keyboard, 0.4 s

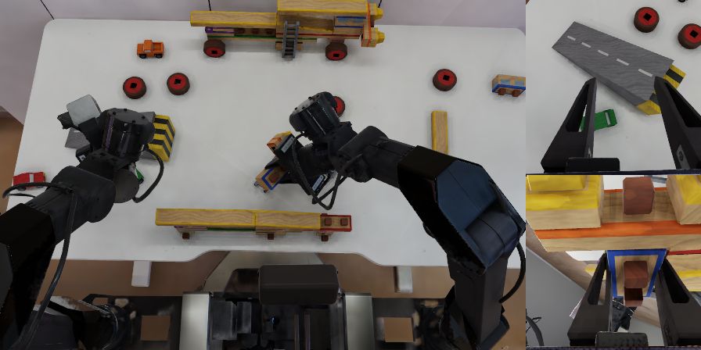R 27 825 282, -60 80 6, 61 50 -61, 31. L -270 752 331, -33 65 69, 88 -5 47, 47. Camera 954, 0 95 32, 100 0 0

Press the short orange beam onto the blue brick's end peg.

R> d31 r1 s21 k9 e13 l5 x31
